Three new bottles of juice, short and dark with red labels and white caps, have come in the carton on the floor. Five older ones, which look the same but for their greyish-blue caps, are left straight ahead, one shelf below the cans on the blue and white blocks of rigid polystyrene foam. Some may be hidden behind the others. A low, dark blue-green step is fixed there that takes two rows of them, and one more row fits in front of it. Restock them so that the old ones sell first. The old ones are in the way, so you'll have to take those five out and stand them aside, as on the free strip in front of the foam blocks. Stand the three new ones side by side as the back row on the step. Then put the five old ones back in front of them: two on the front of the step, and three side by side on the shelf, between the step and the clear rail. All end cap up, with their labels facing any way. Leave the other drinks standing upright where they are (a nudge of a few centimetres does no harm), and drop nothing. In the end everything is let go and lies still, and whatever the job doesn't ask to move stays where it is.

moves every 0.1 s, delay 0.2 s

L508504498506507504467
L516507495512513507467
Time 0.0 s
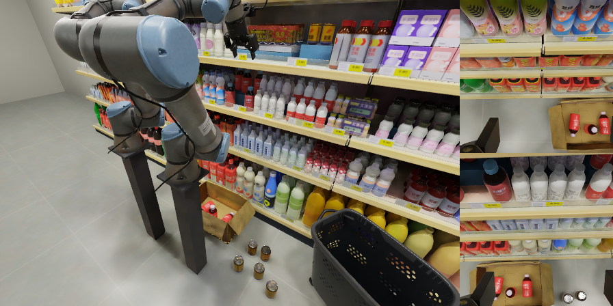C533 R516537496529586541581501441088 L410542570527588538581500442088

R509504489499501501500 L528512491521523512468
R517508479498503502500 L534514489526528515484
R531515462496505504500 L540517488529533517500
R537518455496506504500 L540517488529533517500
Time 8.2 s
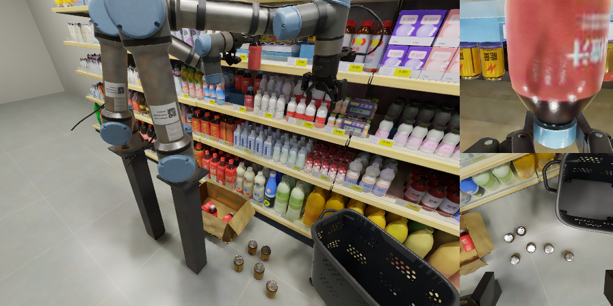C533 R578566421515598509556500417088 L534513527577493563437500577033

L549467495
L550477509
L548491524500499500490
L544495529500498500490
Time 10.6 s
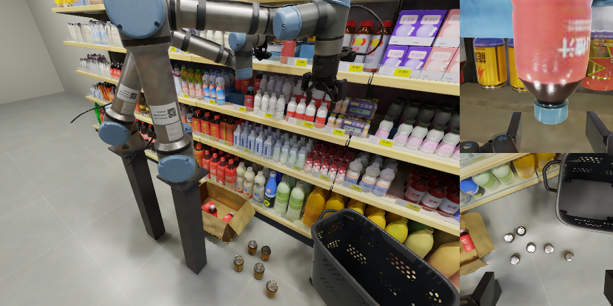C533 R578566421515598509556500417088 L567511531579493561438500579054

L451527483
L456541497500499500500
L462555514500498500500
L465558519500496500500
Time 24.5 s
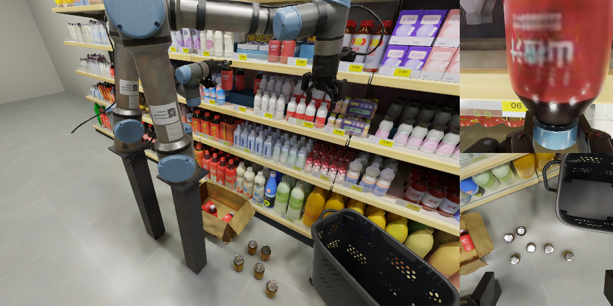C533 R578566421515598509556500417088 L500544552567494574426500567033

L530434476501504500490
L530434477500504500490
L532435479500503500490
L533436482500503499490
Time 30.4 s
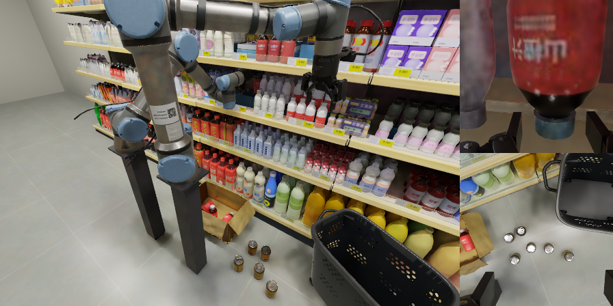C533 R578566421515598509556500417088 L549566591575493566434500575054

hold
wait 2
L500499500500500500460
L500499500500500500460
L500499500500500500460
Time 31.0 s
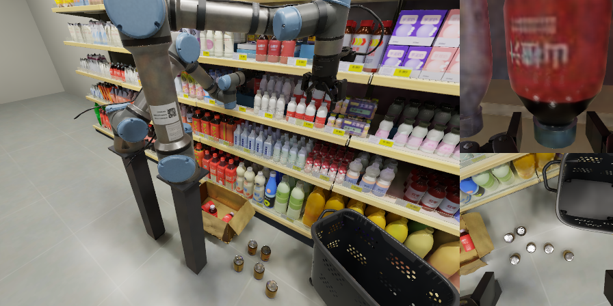C533 R578566421515598509556500417088 L550567592575493566434500575053

L500498500500500500463
L496495496500500500467
L492491493500500500467
L479492481500500500467
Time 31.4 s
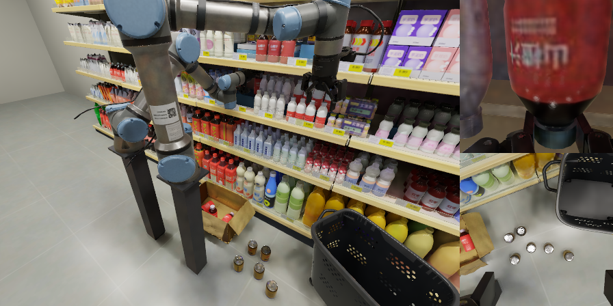C533 R578566421515598509556500417088 L550567592575493566434500575033

L469495472
L458498462
L456497460
L453498458500499499490
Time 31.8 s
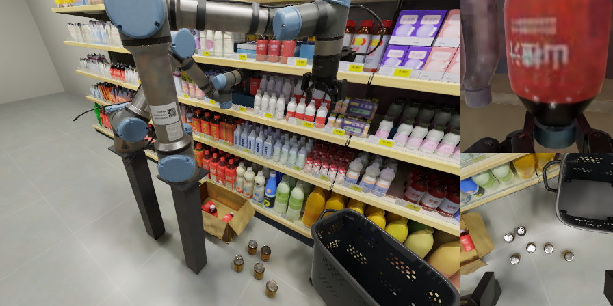C533 R578566421515598509556500417088 L542565585575494566434500575033

L454498458500498499490
L453498458500496499490
L454498458500496500490
L454496458501495500490
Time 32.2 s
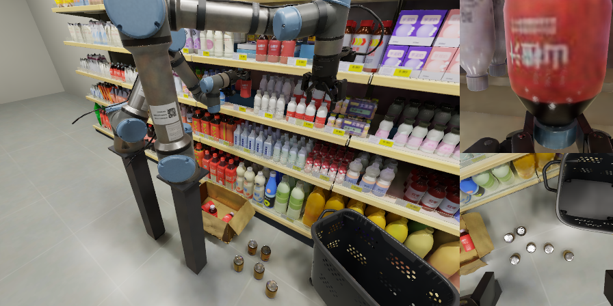C533 R578566421515598509556500417088 L525565570573493568432500573033

L454493458501496500490
L464477464501496500490
L473464470
L490444480
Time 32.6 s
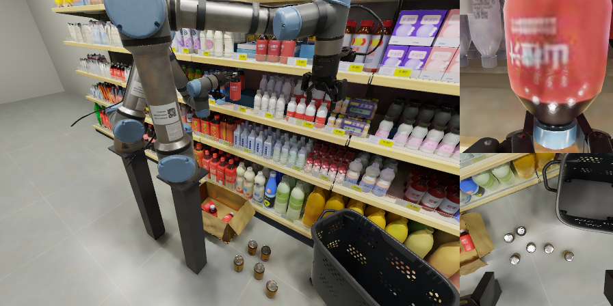C533 R578566421515598509556500417088 L508563555569493572428500569033

L499435487
L507426492
L507427493500501499490
L508427494
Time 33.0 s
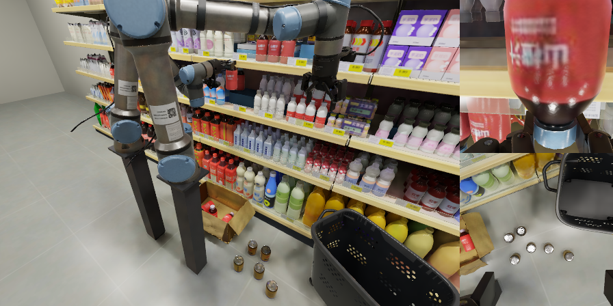C533 R578566421515598509556500417088 L505543548568493573427500568033

L507427494
L510428496500501500490
L511430498
L520446511
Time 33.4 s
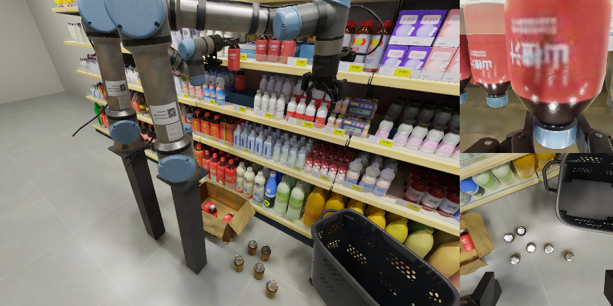C533 R578566421515598509556500417088 L507517546569493572428500569033

L527460521
L534481534500498500490
L535491537
L534500539500497500490
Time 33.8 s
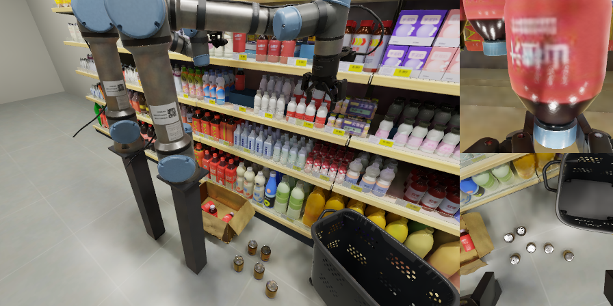C533 R578566421515598509556500417088 L515498551569493572428500569033

L533500538
L525507528500498500490
L517515520
L508524508
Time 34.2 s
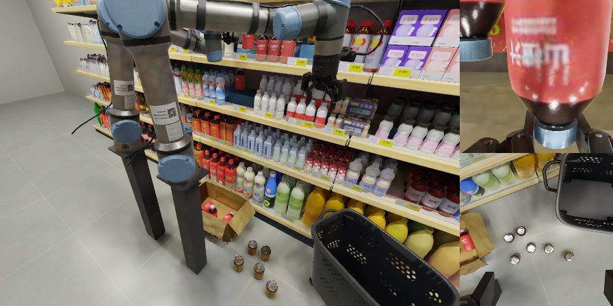C533 R578566421515598509556500417088 L527497565567493574426500567033

L504528503
L500529500
L500527500
L500516500
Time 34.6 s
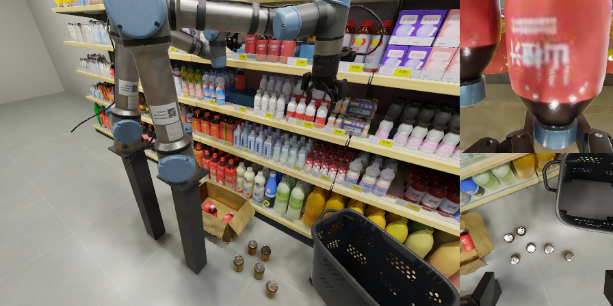C533 R578566421515598509556500417088 L530505568567493574426500567033

L501508500
hold
hold
hold
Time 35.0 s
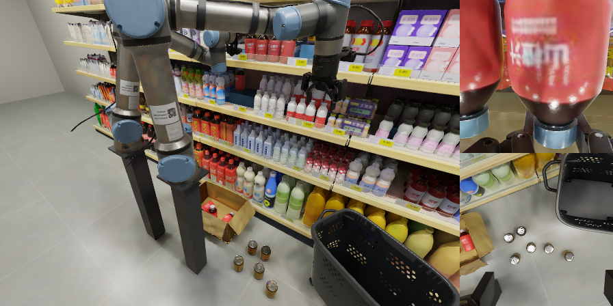C533 R578566421515598509556500417088 L530510568567493574426500567033

hold
L500500500500500500521
L500500500500500500521
L490500488500500500521
L479500476500501500514
L466500461500502500500
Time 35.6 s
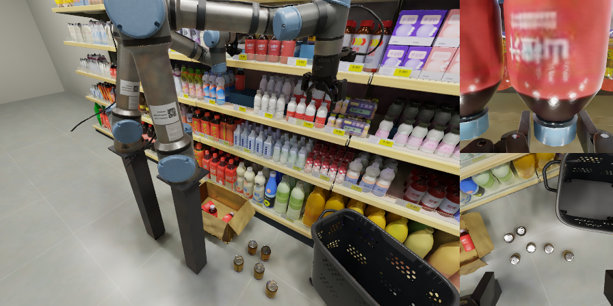C533 R578566421515598509556500417088 L530511568567493574426500567046

L460500456500503500500
L458509456
L457517461500502500500
L464539479
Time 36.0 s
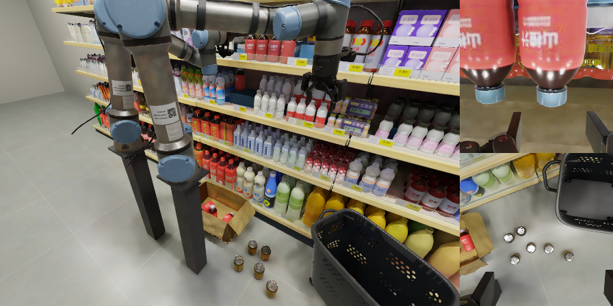C533 R578566421515598509556500417088 L520511557568493573427500568054

L469553493500500500500
L477567508500498500500
L480570512
L481573515500497501500
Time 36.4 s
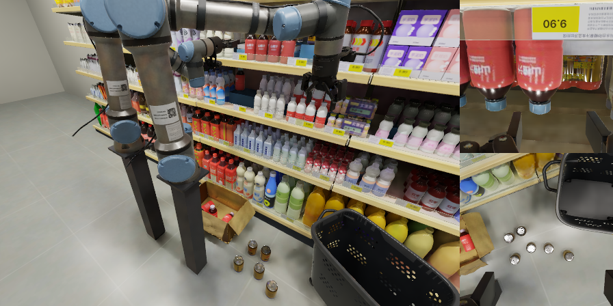C533 R578566421515598509556500417088 L506525547569493572428501569054

L481573515
L485568521500495501500
L489562528500494500500
L502542544500489500500
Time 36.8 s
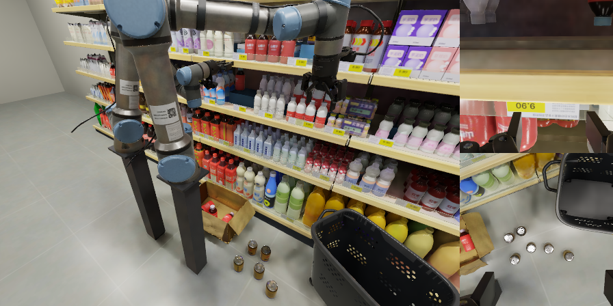C533 R578566421515598509556500417088 L499548551567493574426500567054

L512527556500486500500
L522510567500482500500
L524506569499481501500
L525501568499484501500
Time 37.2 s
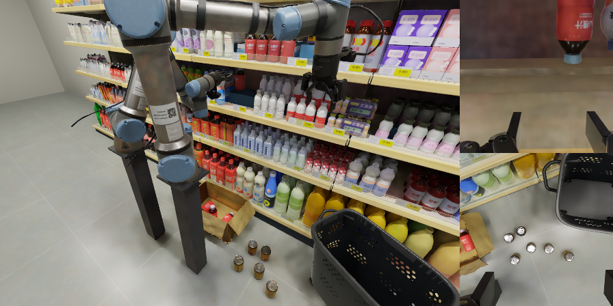C533 R578566421515598509556500417088 L500565569555492583417500555054

L525501564500487501500
L518502550500493500500
L513502536500497500500
L506502518
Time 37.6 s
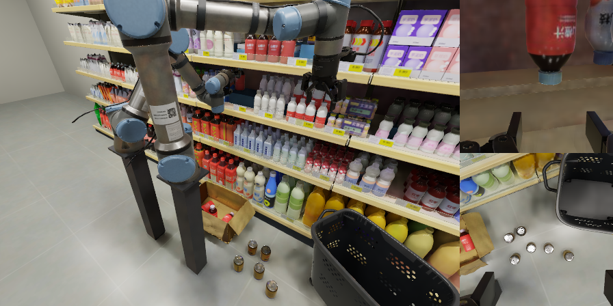C533 R578566421515598509556500417088 L509566593538493592408500538054

L503502508
hold
hold
hold
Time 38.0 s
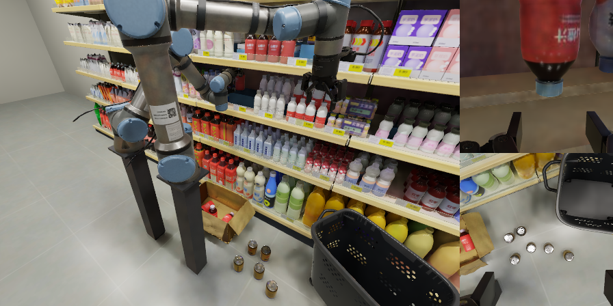C533 R578566421515598509556500417088 L511566599537493593407501537054

L505501513
L510501527
L515500538
L516501540
L514501536
L512501531
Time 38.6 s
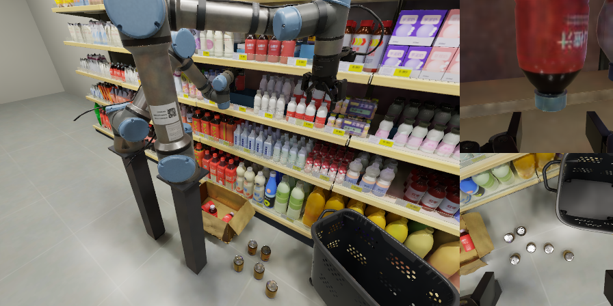C533 R578566421515598509556500417088 L515566609537493593407500537054

L507501517
L503500508
hold
hold
